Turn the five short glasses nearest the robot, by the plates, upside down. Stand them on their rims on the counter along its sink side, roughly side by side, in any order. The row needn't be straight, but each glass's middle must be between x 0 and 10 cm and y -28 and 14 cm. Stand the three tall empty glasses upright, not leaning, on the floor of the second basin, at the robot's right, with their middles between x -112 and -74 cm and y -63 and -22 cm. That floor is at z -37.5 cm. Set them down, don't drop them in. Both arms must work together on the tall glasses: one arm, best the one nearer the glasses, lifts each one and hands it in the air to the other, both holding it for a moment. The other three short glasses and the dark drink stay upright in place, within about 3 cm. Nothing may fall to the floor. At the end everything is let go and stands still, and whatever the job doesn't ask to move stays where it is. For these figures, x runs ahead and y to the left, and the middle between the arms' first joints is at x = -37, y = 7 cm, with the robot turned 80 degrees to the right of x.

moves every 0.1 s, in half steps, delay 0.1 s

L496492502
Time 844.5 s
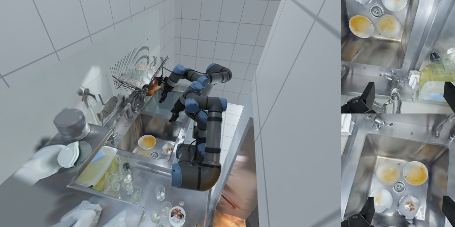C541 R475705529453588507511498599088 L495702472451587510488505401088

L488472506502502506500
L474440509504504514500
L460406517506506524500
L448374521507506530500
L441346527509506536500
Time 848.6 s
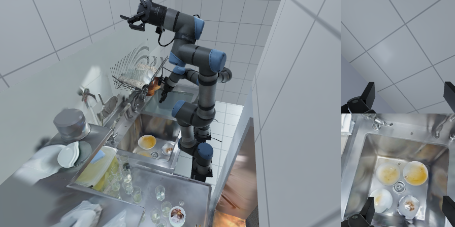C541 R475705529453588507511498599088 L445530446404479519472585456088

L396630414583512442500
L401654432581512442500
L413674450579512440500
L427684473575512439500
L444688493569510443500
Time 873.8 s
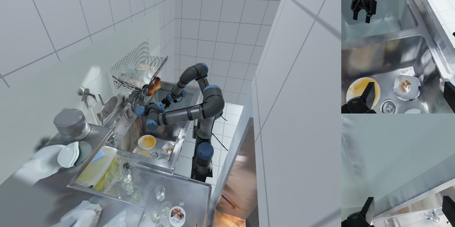C541 R468808624443565450547475415088 L469750524533574558587500451087

R432380287516466504500
R451374253516460506500
R481378238518458508500
R513390238516458512500
R541404255514462514500
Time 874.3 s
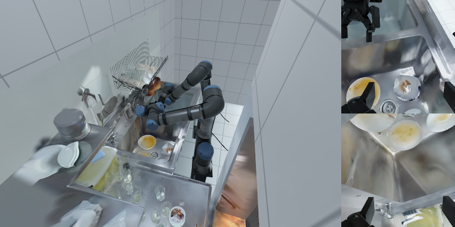C541 R458782573456570443570487430088 L469750524533574558587500451087

R560422285510464514500
R569442327508470512500
R562462375504476510500
R543478425502486506500
R521490468502494504500
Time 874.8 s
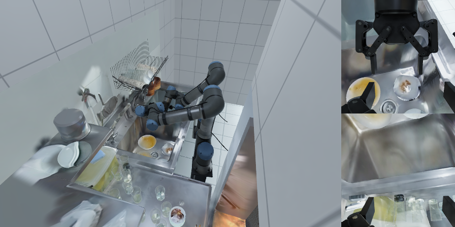C541 R471767531464570438586499449088 L469750524533574558587500451087

R506496494
hold
hold
hold
L486504486498500502500
L449512443496498506500
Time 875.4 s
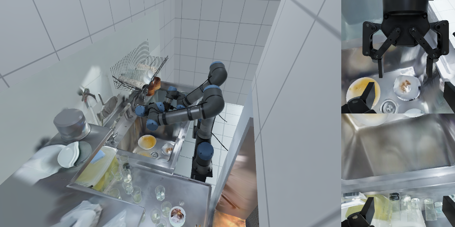C541 R472766528464570438587500450088 L469750524533574558587500451087

L400522380490492514500
L360532309484488520500
L347540245478486522500
L400528318484492514500
L414528286482490514500
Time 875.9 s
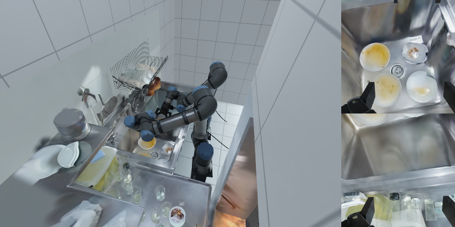C541 R472766529464570438587500450088 L444756488520583552590506457087

L423534228478488514500
L437528259480488510500
L469528255480490506500
L493528226476490504500
L497524258480490504500
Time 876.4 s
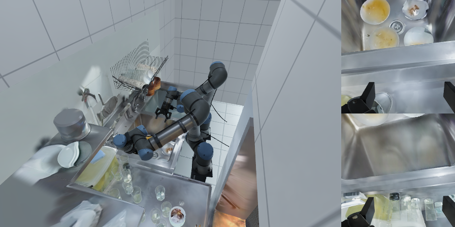C541 R472766529464570438587500450088 L432762444511590541592506462087

L522520286482492500500
L540518293484492498500
L555520261482492498500
L543512355488494498500
L519506436
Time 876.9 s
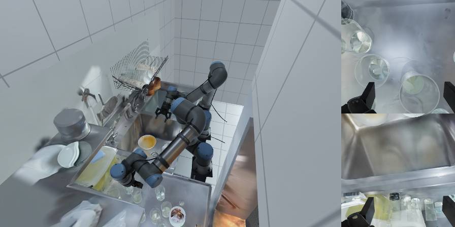C541 R472766529464570438587500450088 L438768382508596526595501469087

L504502484
hold
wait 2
L500508502
L500518502
L502526504
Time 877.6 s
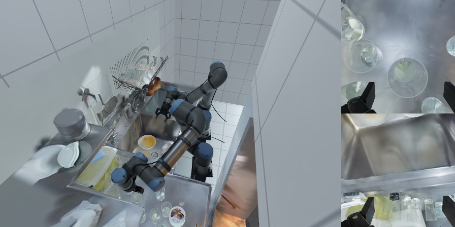C541 R472766529464570438587500450088 L440769377507597524595500470087

L502528506
L502518506
L500518504
L500520504
L502520504
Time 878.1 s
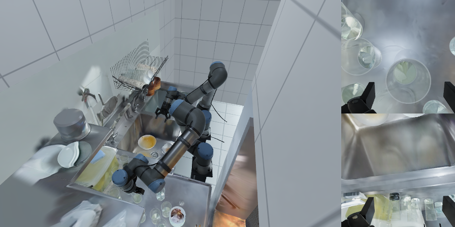C541 R472766529464570438587500450088 L440773378507597524595500470087

L502518506
L502516504
L502518504
L502512504
L502508504502502500460
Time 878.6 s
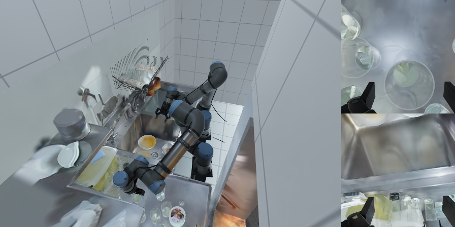C541 R472766529464570438587500450088 L440777378507597524595500470087

L500506504502502500460
L500504504502502500460
L500502502500500498460
L502502502500500500460
L502502502500500500460
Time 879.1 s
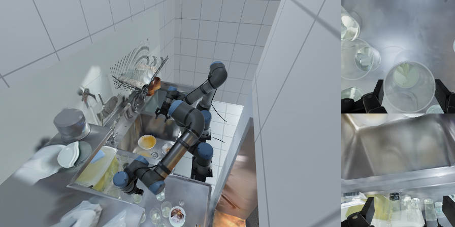C541 R472766529464570438587500450088 L440778378508597525595500469067

L502490500500500500460
L500478500
L500468500
L500464500
L500476502
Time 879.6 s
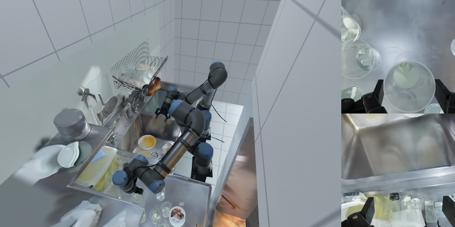C541 R472766529464570438587500450088 L440775378508597525595500469067

L500488500
hold
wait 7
L497490548
L501472654
L515460746500498500490
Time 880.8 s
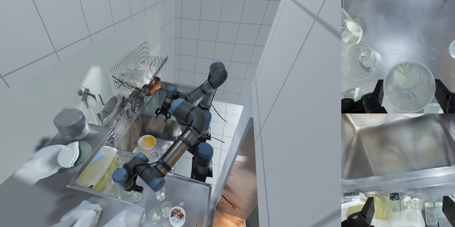C541 R472766529464570438587500450088 L440771384508597524595500469067

L526468727
L518486618
L505498532
hold
hold
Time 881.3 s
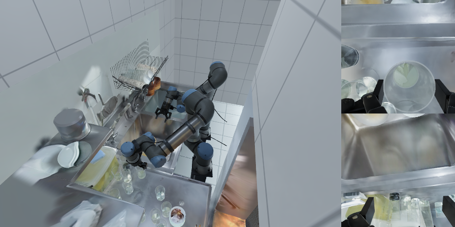C541 R472766529464570438587500450088 L443766416508597524595500470067

hold
L498500516
L489496556500502498490
L480492616500506500490
L479488676498510500490
L490484720498512502490
L511482752498514500490
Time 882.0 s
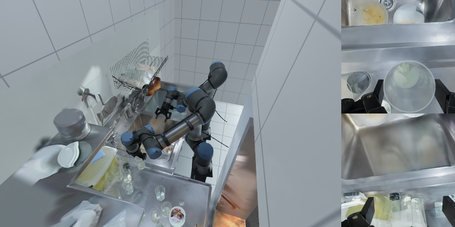C541 R472766529464570438587500450088 L440765439509597523594500466067

L539480767500514502490
L567480767500516500490
L591480752502514500490
L606482722502514500490
L608484684502512500490
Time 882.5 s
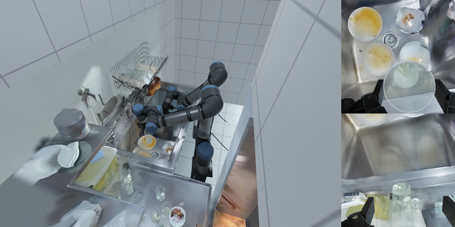C541 R472766529464570438587500450088 L453760498511597522590500455067

L593488636500510500490
L562492583500506498490
L527496535
L508498508
hold
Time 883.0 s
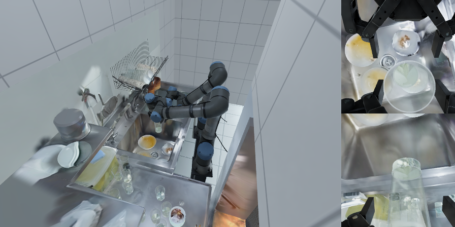C541 R472766529464570438587500450088 L468758521513597522587500450067

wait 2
R496508492 L504500510
R494514484 L510500518
R494514484 L508500516
R496512486 L506500514
R494512486 L506500516502500502490
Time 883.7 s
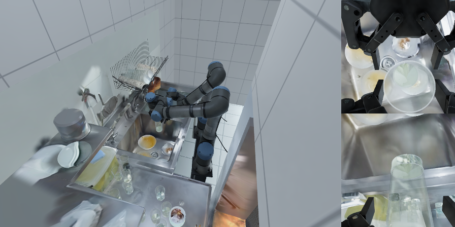C541 R471768526464569438587501450088 L470758524513597522587500450067

R496514486 L508500518
R496510492498500498460 L506502510
R500506496498500498460 L504502502
R500502498500500498460
R500500498500500500460
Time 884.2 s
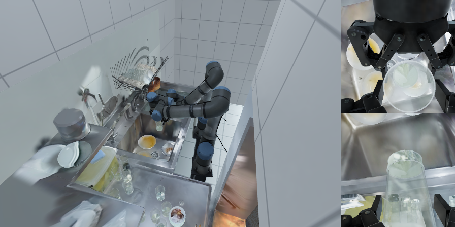C541 R471770525464569437587500450066 L471758526512597523587501450067

R500500498500500500460
R500500498500500500460
R500500498500500500460
hold
hold
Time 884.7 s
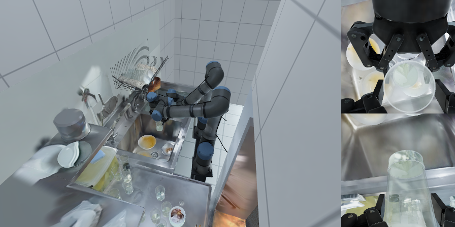C541 R471770525464570438587500450062 L471758526512597523587501450067

hold
L500500500500500500521
L500498500500500500521
R502494502 L496490494500500500521
R506490508 L492480488500500500516
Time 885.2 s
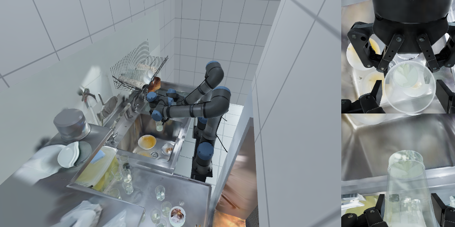C541 R471770524464569438587500450062 L471758526512597523587501450077

R506484512 L490474484
R506482512 L490474484
R504480512 L490474484
R506480512 L488474484
R502486508 L492484488
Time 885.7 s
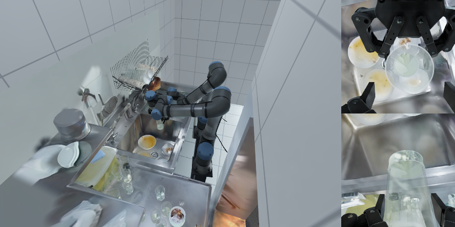C541 R472766527465569437587499450062 L469753523512597523587501450087

R500494504 L496492494
hold
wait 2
R496500508
R487508532502500500490
R477518568506502498490
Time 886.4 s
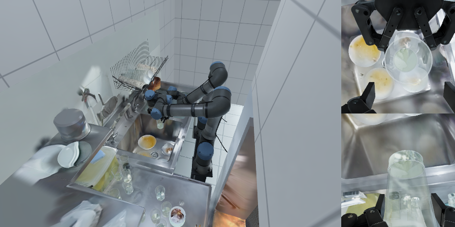C541 R472765528464569438587500450062 L468751522512597523587501450087

R470528605508504496490
R469534637508506494490
R477542666506506494490
R490548688504506494490
R510552702500506496490
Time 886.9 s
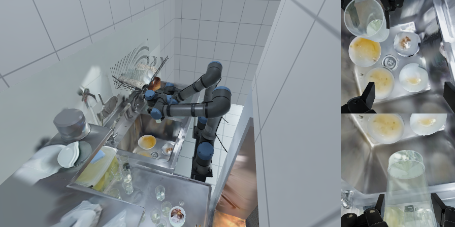C541 R466773557465574443585500447062 L468751522512597523587501450087

R532554709498506498490
R554556705494506500490
R572554695492508502490
R585550676492508504490
R589544652492508506490
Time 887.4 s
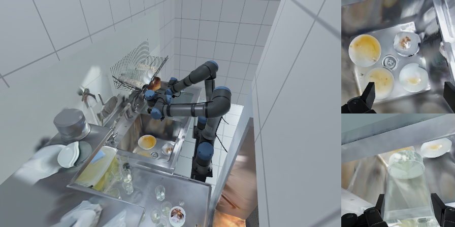C541 R476785603462572442582497443062 L468751522512597523587501450087

R584538622492506506490
R568530589494506506490
R543520553496504504490
R520508522
R504502506
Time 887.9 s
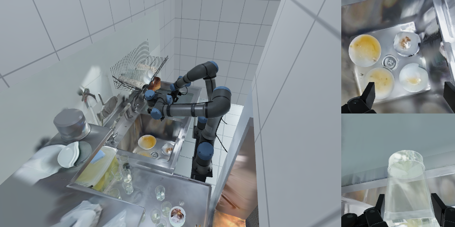C541 R491792625457568441579498439062 L468751522512597523587501450087

hold
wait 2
R502512502502496500490
R508546510504488498490
R520594520508474496490
R531640527510462496490
